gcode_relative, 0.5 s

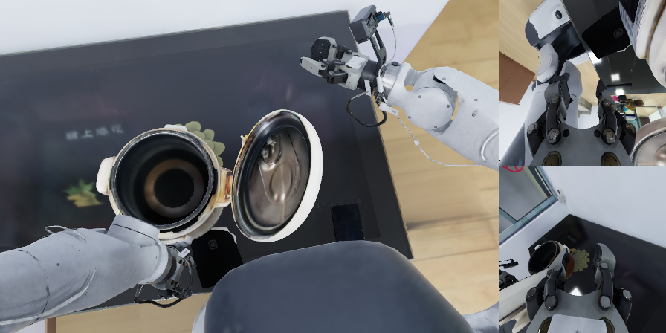R 574 -147 417, 60 78 -17, 70 -61 -36, 47. L 186 176 220, -22 -20 -95, 89 -43 -12, 45. Camera 189 33 1027, 27 -4 -96, -15 -99 0

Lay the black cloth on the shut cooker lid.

T1 G91 G1 X-8.2 Y-17.4 Z-11.9 A4.4 B-3.2 C0.7 S49.9
T2 G91 G1 X-10.8 Y-12.4 Z-22.2 A1.7 B-0.2 C4.0 S46.0
